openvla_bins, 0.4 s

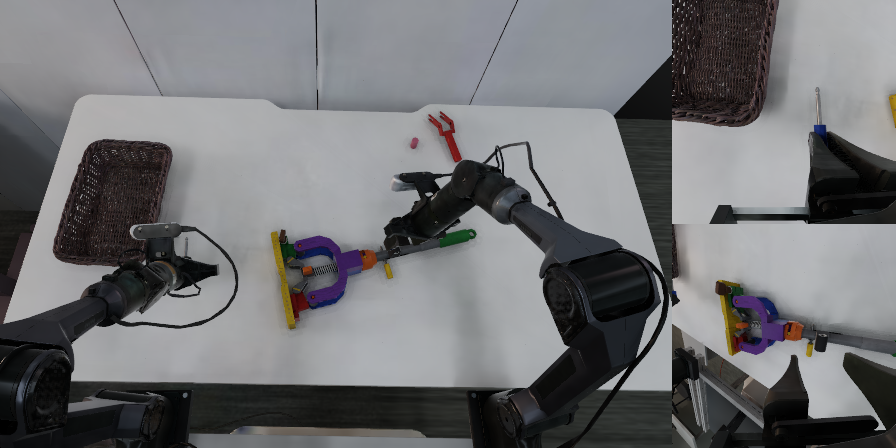R 132 33 854, -41 45 79, 86 -12 50, 61. L -301 88 857, -6 -1 100, 100 -8 6, 13. Camera 903, 3 -41 -91

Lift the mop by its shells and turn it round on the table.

105 133 125 168 92 42 158 128 128 128 128 128 128 0
